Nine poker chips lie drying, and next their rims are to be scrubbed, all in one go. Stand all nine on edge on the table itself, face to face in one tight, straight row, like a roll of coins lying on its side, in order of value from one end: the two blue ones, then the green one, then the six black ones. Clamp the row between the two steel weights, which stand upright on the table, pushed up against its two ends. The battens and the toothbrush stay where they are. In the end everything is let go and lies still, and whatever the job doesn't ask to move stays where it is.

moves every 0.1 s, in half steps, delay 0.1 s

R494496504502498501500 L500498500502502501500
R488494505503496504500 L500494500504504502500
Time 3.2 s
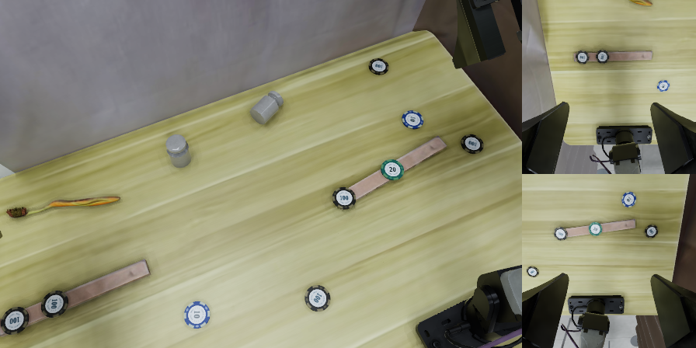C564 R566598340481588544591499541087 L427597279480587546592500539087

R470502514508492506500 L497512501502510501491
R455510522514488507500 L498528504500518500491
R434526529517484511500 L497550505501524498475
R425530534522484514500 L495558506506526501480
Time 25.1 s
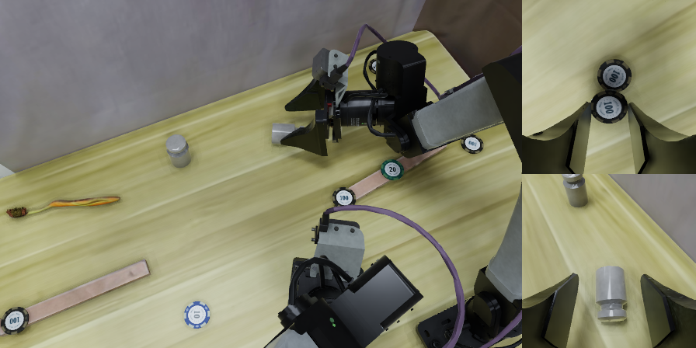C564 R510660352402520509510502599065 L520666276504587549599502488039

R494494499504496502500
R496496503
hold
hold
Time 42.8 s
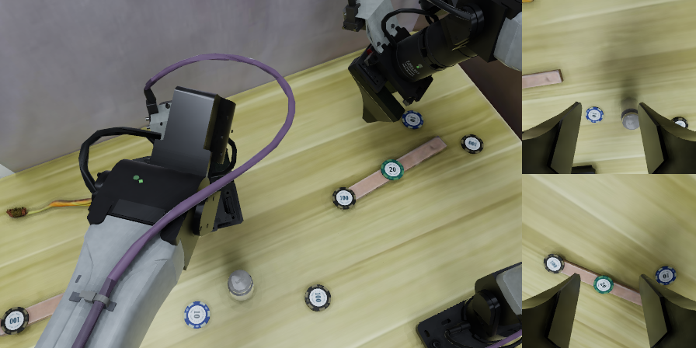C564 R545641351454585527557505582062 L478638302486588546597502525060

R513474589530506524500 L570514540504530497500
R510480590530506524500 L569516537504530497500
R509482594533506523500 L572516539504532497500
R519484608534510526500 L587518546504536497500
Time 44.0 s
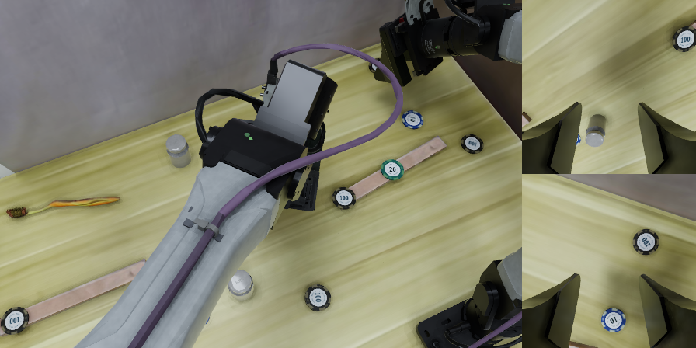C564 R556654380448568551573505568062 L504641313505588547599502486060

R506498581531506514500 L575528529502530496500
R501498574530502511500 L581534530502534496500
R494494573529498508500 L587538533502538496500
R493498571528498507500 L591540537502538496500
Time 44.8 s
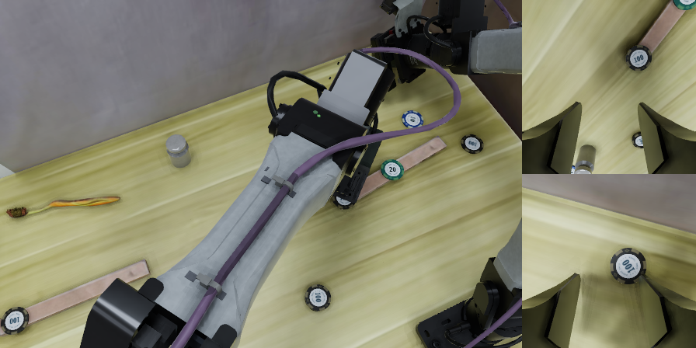C564 R556670390448564556576505565062 L524648321518589542590502457060

R495462540524496505500 L565560522503524495500
R498462535522496505500 L554558516504518496500
R496462534521496506500 L548556515504516496500
R497462532520496505500 L543552513502514496500
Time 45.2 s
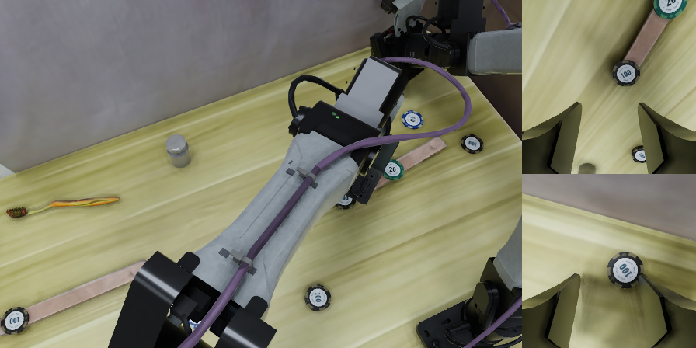C564 R556670391447562558576504565062 L530653324522588541586502450060

R497462532520496505500 L537552507502512496500
R499466529518498505500 L531554505499510497500
R500470527516498504500 L528554503499510497500
R501476521511498501500 L526560497498508499500
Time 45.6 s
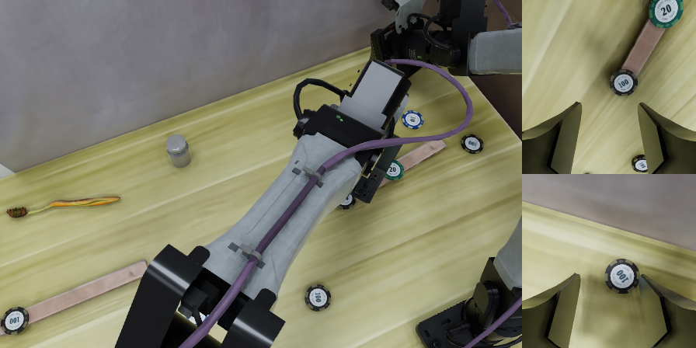C564 R556668394446559560575503566062 L532655325524587542585502448060

R500482513506498501500 L525566495496508498500
R500486509 L521564493496508500500
R501490507 L521558493496508500500
R501494503 L521550493496508498500
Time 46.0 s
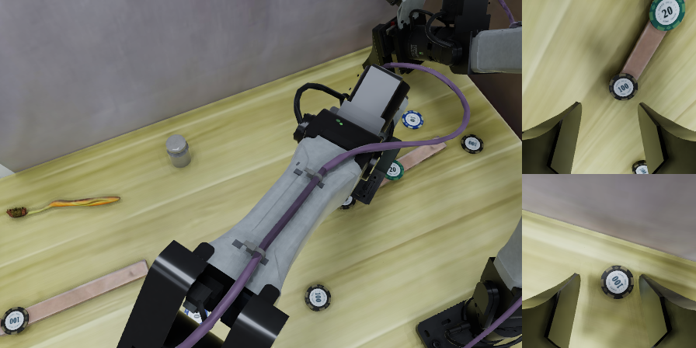C564 R556667395445556561575502566062 L532657326524587543585502448060

R502496501 L521548493496508498500
L521548493496508500500
L519540494496508500500
L513526496
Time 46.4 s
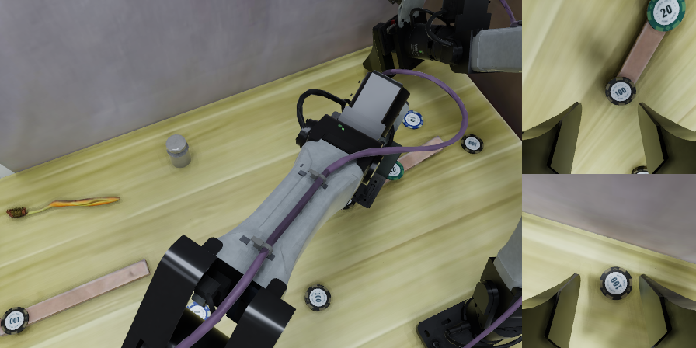C564 R556666396444556562575501566062 L533661325525588541584501446060

L505508498
L501496503
L499496502
L497496501
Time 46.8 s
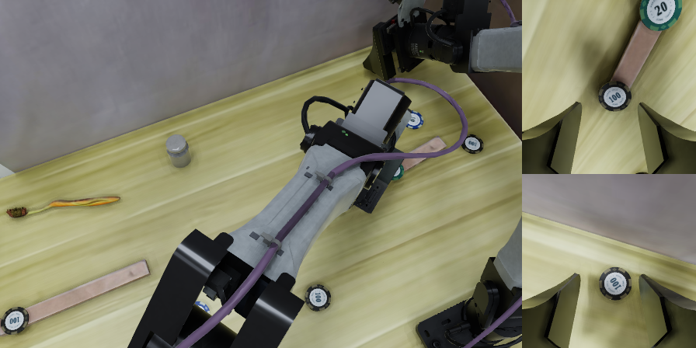C564 R556666396444556562575501566062 L535664325526588540583500445060

L497496501
L497496501
L497496501
L497496501
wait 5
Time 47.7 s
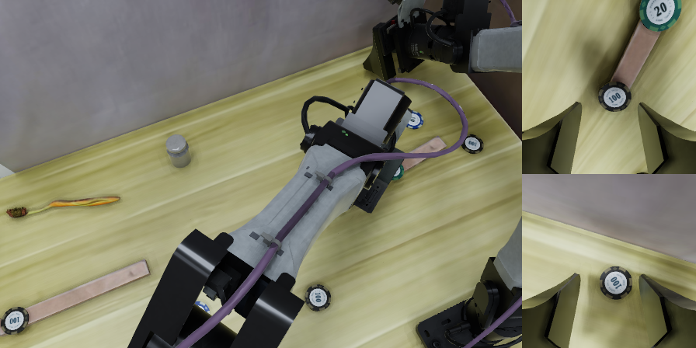C564 R556666395445556561575501566062 L535664325526588540583500444060

L502502496
L507506495
L507514495
L507522495
L508524493
L508530493
L509532496
L507534499
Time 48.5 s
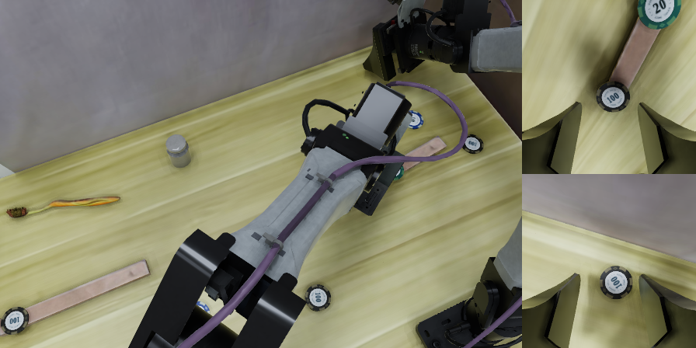C564 R556666395445556561575501566062 L535665324526588540583500444060

L507532499
L505534498
L505530498
L505526498
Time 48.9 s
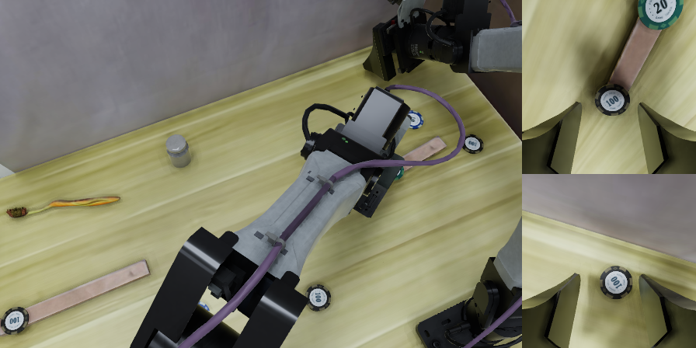C564 R556666395445556561575501566062 L535667324527588540583500444060

L505522498
L505522498
L504522497
L504522496
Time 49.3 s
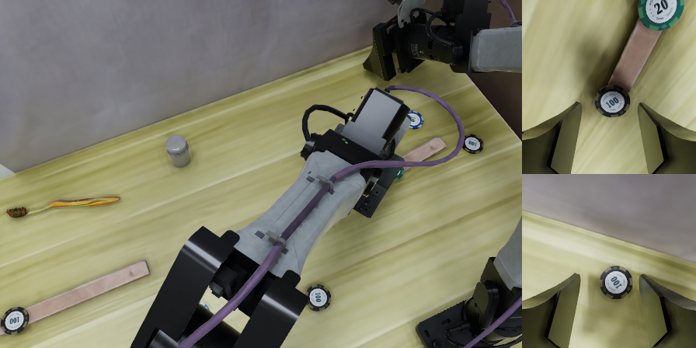C564 R556666395445556561575501566062 L536667324527588540583500444060

L504520497
L503512499
hold
hold
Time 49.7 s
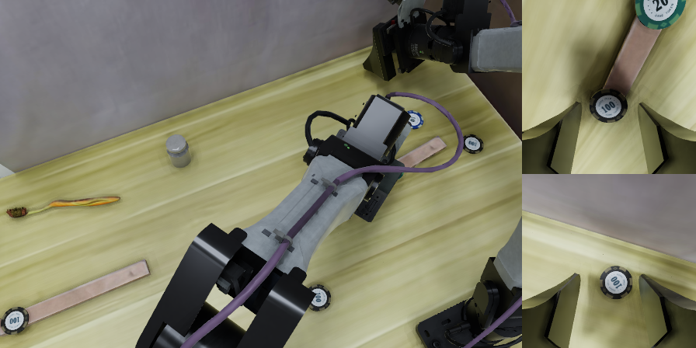C564 R556666395445556561575501566062 L536670323527588539583500444060

hold
hold
hold
hold
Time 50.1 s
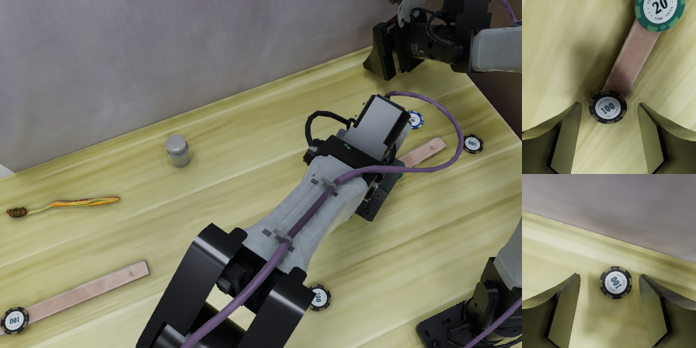C564 R556666395445556561575501566062 L537670324527588540583500444060

L498498499502500501467
L498498499502500501467
L497498501502500501480
L498496499502500501488
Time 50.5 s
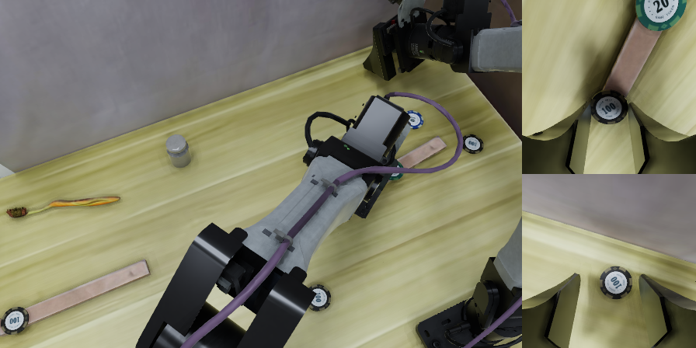C564 R556666395445556561575501566062 L537670324527588540583500444039

L498496499502500501488
L498496499500500500488
L498486499
L498476499
